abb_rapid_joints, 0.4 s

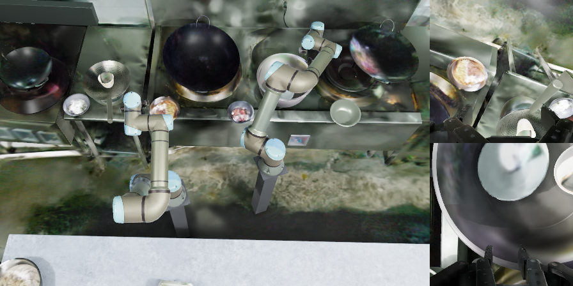R joints 39 -56 69 -89 -100 58, 477 -751 158, -29 8 -95, 91 -28 -30, 36. L joints 73 -127 112 -103 -82 -16, 367 367 420, 47 0 -88, -2 100 -1, 88. Camera -858 336 2160, 45 -15 -88, -32 -95 0
T_ROB_R: MoveAbsJ [39.2,-56.3,69.1,-88.5,-100.4,58.1], vmax, fine, tool0;
T_ROB_R: g_MoveTo 35.6;
T_ROB_L: MoveAbsJ [72.6,-127.2,112.2,-102.5,-82.4,-15.9], vmax, fine, tool0;
T_ROB_L: g_MoveTo 87.6;

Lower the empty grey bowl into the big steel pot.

T_ROB_R: MoveAbsJ [20.8,-48.8,62.7,-87.1,-99.6,58.3], vmax, fine, tool0;
T_ROB_R: g_MoveTo 35.7;
